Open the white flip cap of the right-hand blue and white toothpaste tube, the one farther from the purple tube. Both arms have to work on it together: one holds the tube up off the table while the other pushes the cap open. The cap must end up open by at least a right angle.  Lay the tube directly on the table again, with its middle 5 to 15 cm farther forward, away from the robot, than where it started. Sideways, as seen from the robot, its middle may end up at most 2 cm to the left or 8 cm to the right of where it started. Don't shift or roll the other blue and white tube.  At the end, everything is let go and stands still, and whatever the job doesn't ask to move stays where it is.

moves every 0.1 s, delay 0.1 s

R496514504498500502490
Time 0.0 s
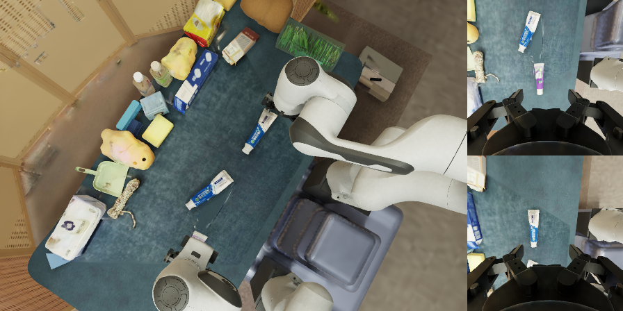C581 R539749312503600497585496448085e638663253 L473746205501600501588500452085e575663146

R491528508495501503490
R488541512493501505493
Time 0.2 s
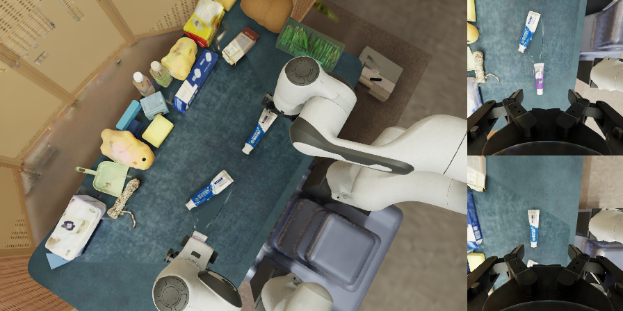C581 R539750312502600497585496448078e638662253 L473746205501600501588500452085e575663146

R486551512491500506500
R485556512491500506500
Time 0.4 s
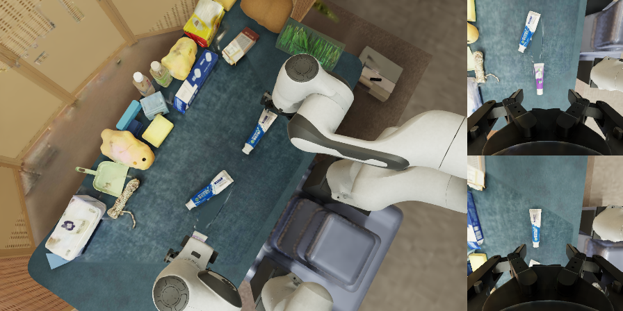C581 R537754314499600494585497447075e636661255 L473746205501600501588500452085e575663146

R485556510491500506500
R484555507491500506500
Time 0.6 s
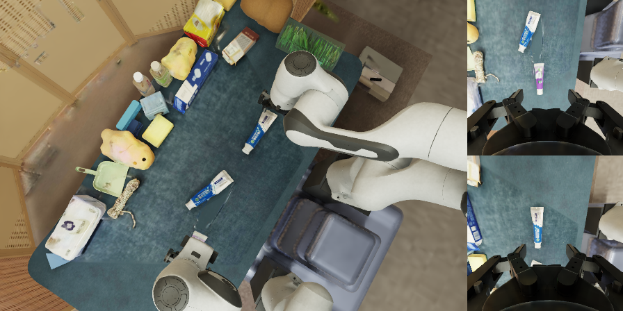C581 R536762316496599490585498447075e631659259 L473746205501600501588500452085e575663146

R484555505491500506500
R483555503491500506500
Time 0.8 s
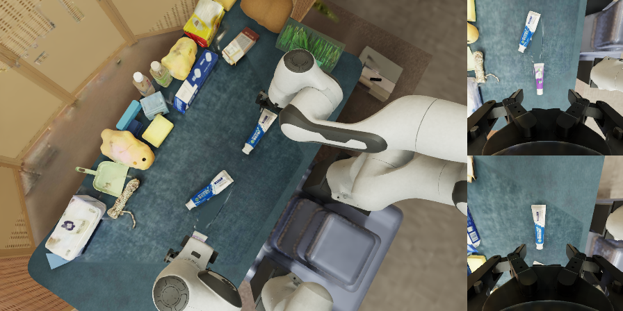C581 R534769318493599486584498446075e626657263 L473746205501600501588500452085e575663146

R484555501492500506500
R485556500492500506500
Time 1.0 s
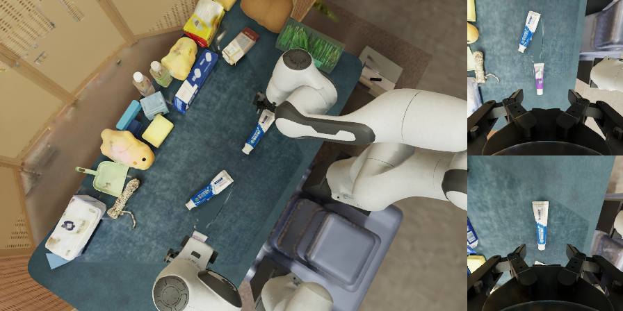C581 R532776318490598481584498446075e621655268 L473746205501600501588500452085e575663146

R486553499493499505500
R490542499495499504500
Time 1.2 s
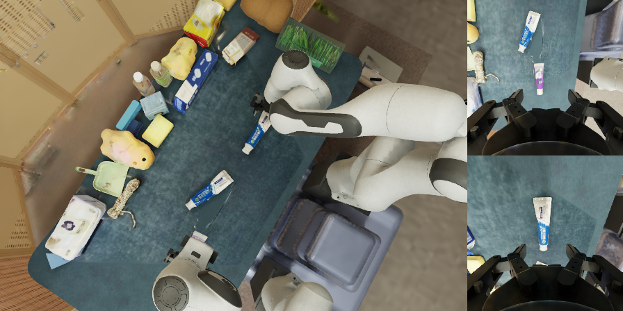C581 R529782318486596477584499445075e615655272 L473746205501600501588500452085e575663146

R492537498496499503500
R492531498497499503500
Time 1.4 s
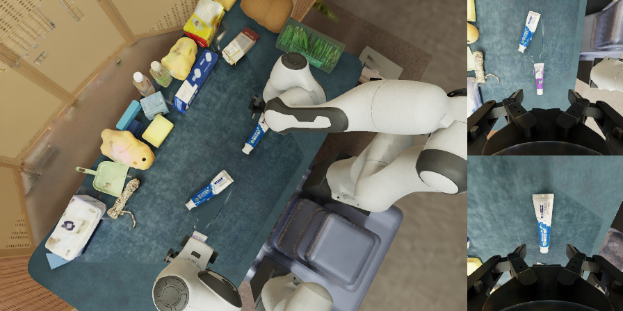C581 R528789317485595474584498445075e609654276 L473746205501600501588500452085e575663146

R491527498498500503500
R492524499498500502500
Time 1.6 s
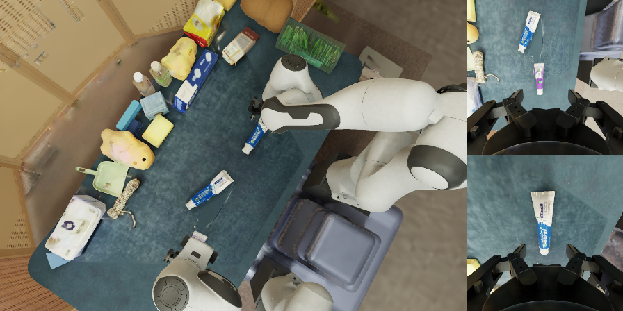C581 R528792316483594472584499445075e605655278 L473746205501600501588500452085e575663146

R493521500499499502500
R494519501
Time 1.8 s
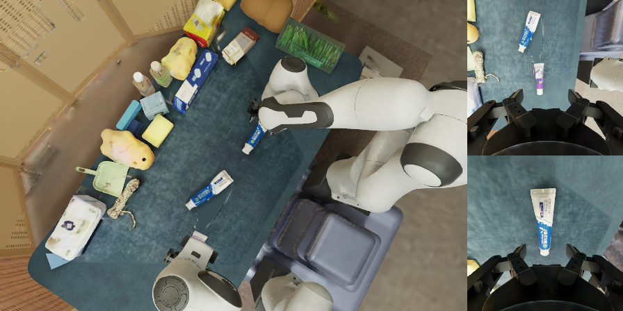C581 R527795316482594470584499445075e602655279 L473746205501600501588500452085e575663146

R494517502500499502500
R495516502
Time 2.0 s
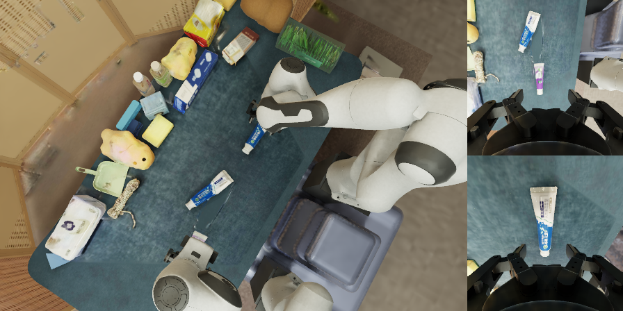C581 R526797315481593470584499445075e600655280 L473746205501600501588500452085e575663146

R495516502499500501500
R495516501
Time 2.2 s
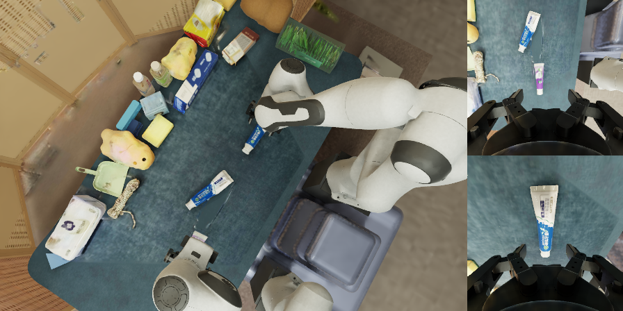C581 R526798315480593469584499445075e598655281 L473746205501600501588500452085e575663146

R496513502
R497510503
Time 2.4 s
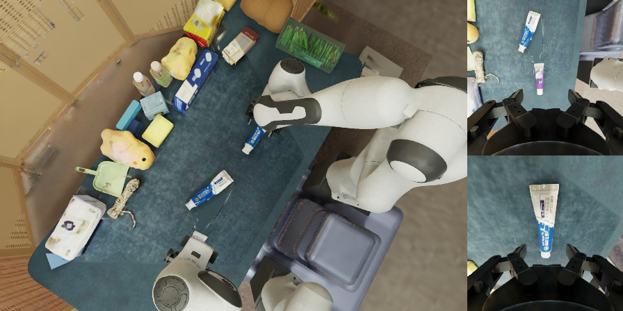C581 R526800315480593468583499445075e597656281 L473746205501600501588500452085e575663146

R497508503
R497506503
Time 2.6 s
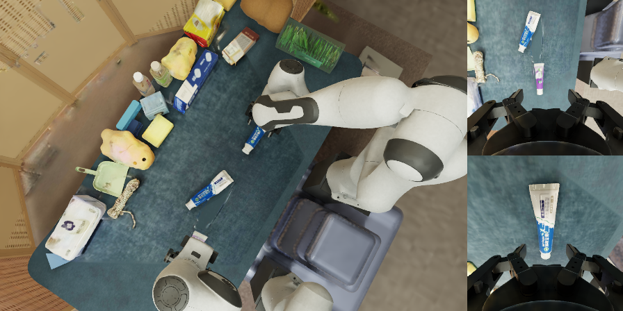C581 R525800315480593468583498445075e595656282 L473746205501600501588500452085e575663146

R498506503
R498506503
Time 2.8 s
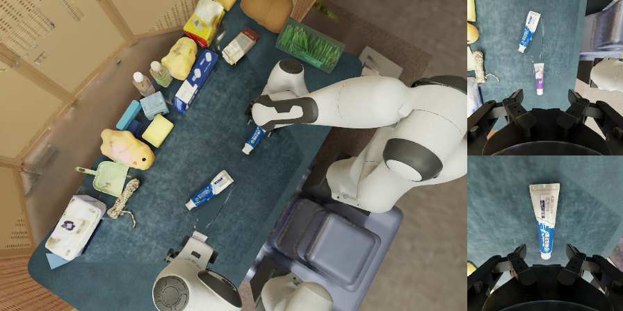C581 R525800315480593468583498445075e595656282 L473746205501600501588500452085e575663146

R498506502
R498506502
R498506502
R498506502
R498506503
R499505502
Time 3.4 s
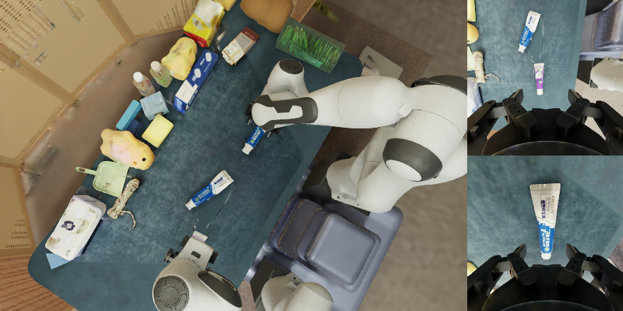C581 R525801315480593468583499445075e595656282 L473746205501600501588500452085e575663146

R499504502
R500503502
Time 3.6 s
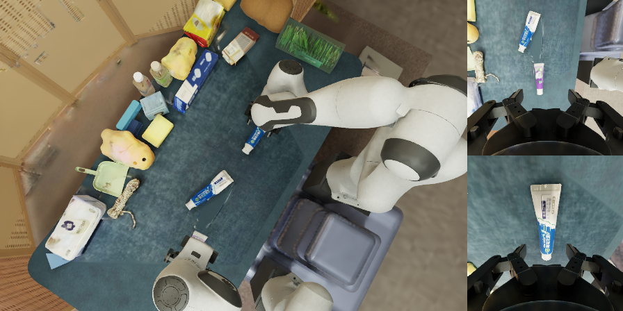C581 R525801315480593468584499445075e594656282 L473746205501600501588500452085e575663146

R499502501
hold
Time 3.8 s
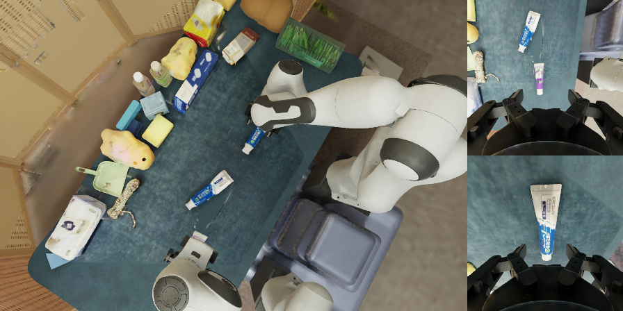C581 R525801315480593468584499445075e594656282 L473746205501600501588500452085e575663146

hold
hold
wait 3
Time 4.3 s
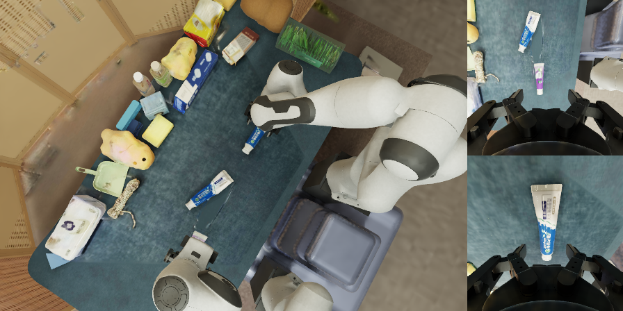C581 R525802315480593468584499445075e594656282 L473746205501600501588500452085e575663146

hold
hold
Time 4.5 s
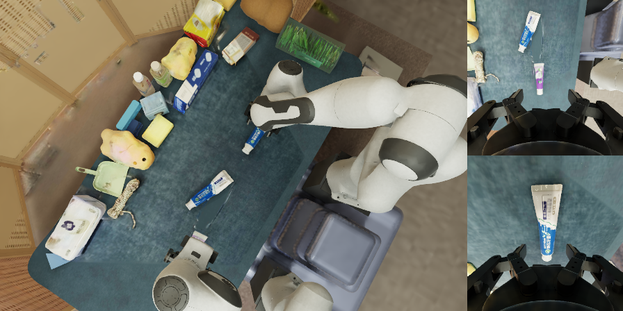C581 R525802315480593469584499445075e593656282 L473746205501600501588500452085e575663146

hold
hold
R499510496500499501487
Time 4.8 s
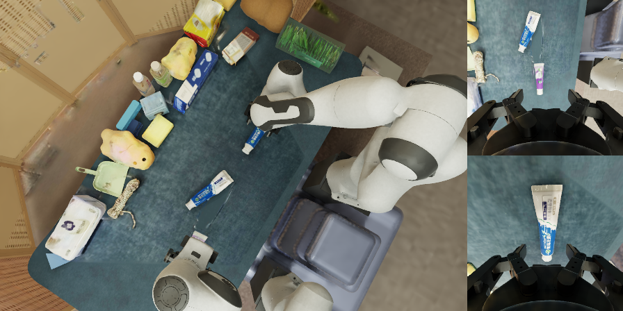C581 R525802315480593469584499445075e593656282 L473746205501600501588500452085e575663146

R498519493500499501487
R498521493500499500490
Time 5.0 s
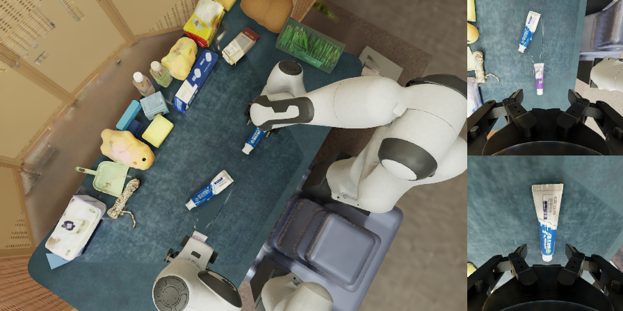C581 R524803315479593468584500445068e592656283 L473746205501600501588500452085e575663146

R499524493
R497522493
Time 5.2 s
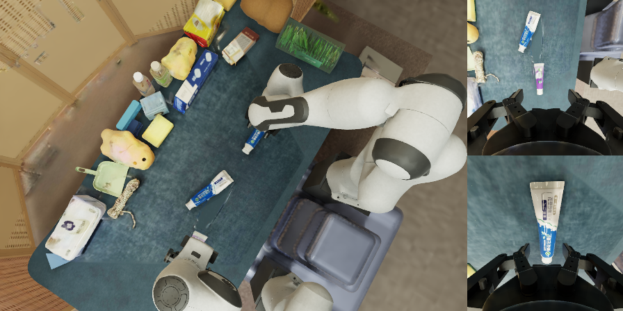C581 R524806314479592468584501445062e589657283 L473746205501600501588500452085e575663146

R495519494
R494516494500498499500
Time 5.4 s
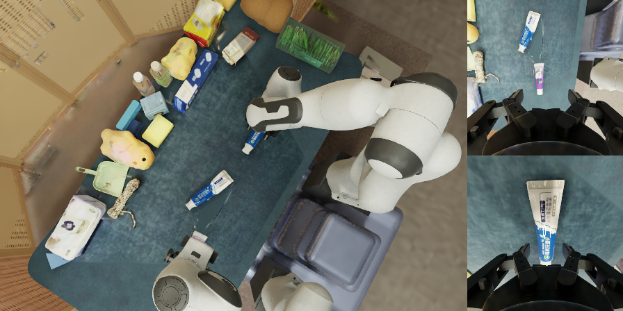C581 R524809313479593468584500445062e586658284 L473746205501600501588500452085e575663146

R495513495
R495511495
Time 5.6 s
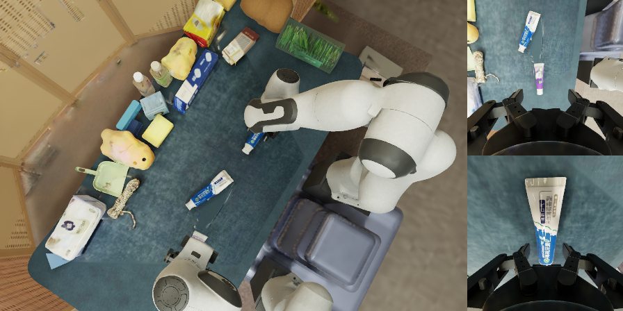C581 R524811312480593468584500446062e583659284 L473746205501600501588500452085e575663146

R495510495
R495510495
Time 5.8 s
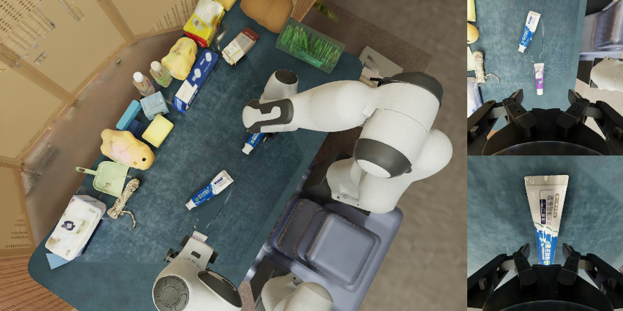C581 R524813312480593468584500446062e581660285 L473746205501600501588500452085e575663146

R495510495
R496508496
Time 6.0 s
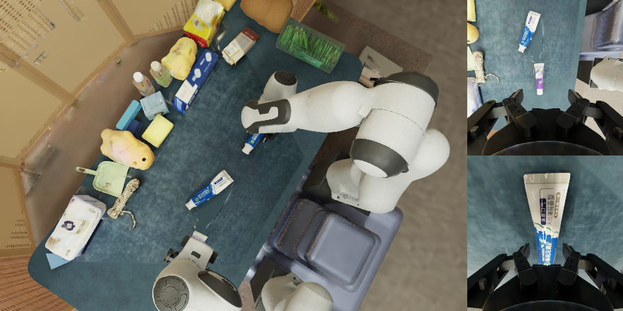C581 R523814312480593468585500447062e579660285 L473746205501600501588500452085e575663146

R497505496
R497502497
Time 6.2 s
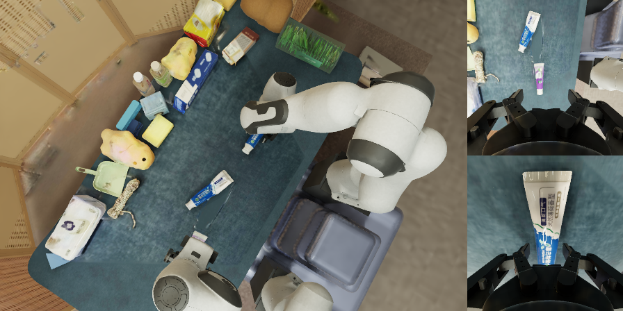C581 R523815311480593468585499447062e578661285 L473746205501600501588500452085e575663146

R497500497
R497500497
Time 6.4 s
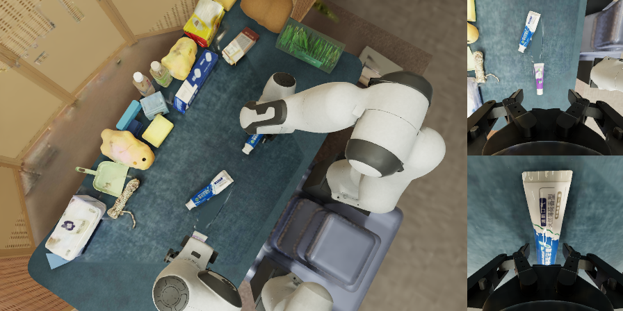C581 R523816311481593468585499447062e578661285 L473746205501600501588500452085e575663146

R497500497
R498500497
R498500497
R498500497
R498500497
R498500497
R498500497
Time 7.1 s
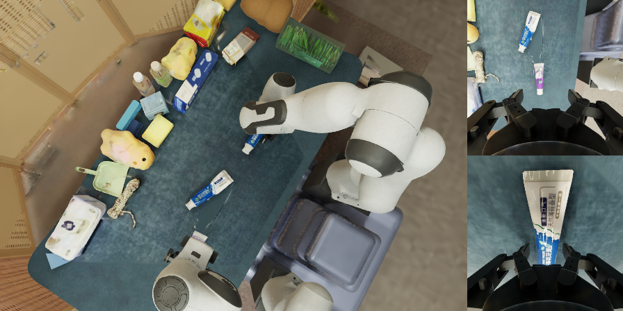C581 R523816311481593468585499447062e577661285 L473746205501600501588500452085e575663146

hold
hold
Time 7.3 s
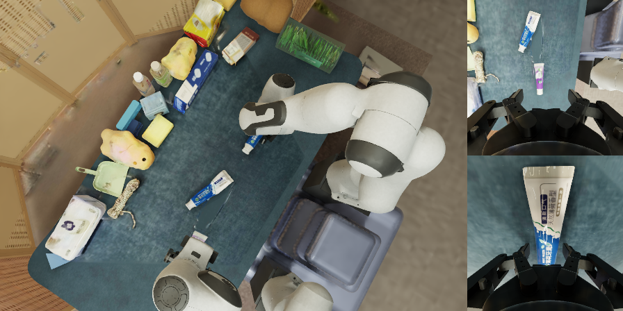C581 R522816310481593468585500447062e577661285 L473746205501600501588500452085e575663146

hold
R501499502
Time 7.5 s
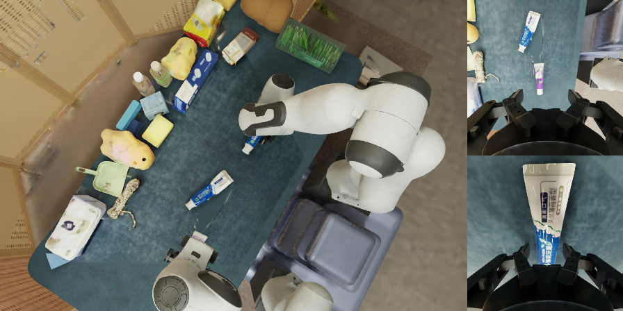C581 R522816310481593468585500448062e577661285 L473746205501600501588500452085e575663146

R501499502
hold
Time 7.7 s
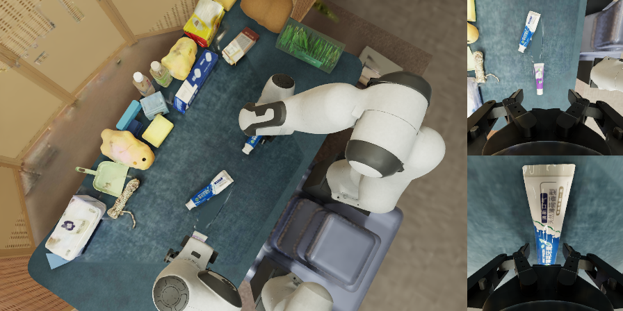C581 R522816310481593468585500447062e577661285 L473746205501600501588500452085e575663146

hold
hold
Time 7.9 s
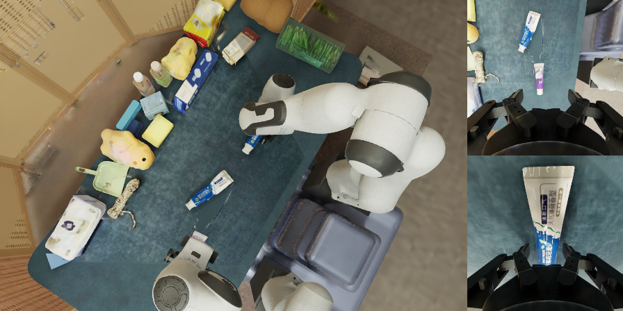C581 R522816311481593468585500447062e577661285 L473746205501600501588500452085e575663146

hold
R500499500500500500460
R500499500500500500460
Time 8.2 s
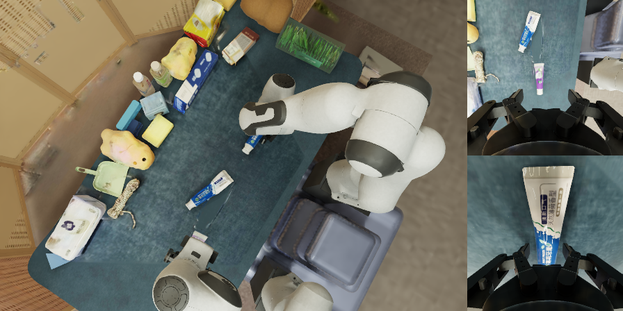C581 R522816311480593468585500447060e577661285 L473746205501600501588500452085e575663146

R500499500500500500460
R500499500500500500460
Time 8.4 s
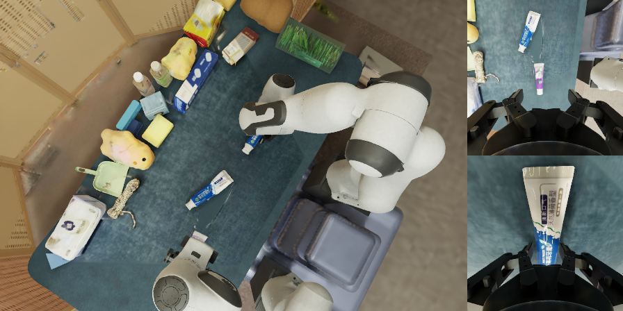C581 R522816311480593468585500447045e577661285 L473746205501600501588500452085e575663146

R500499500500500500460
R500500499500500500466
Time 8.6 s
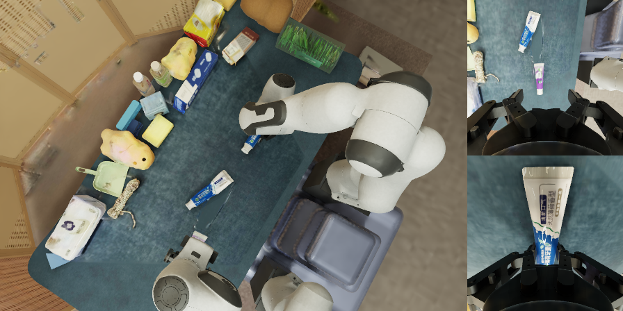C581 R522816311480593468585500447032e577661285 L473746205501600501588500452085e575663146

R500500499500500500469
R500500499500500500469
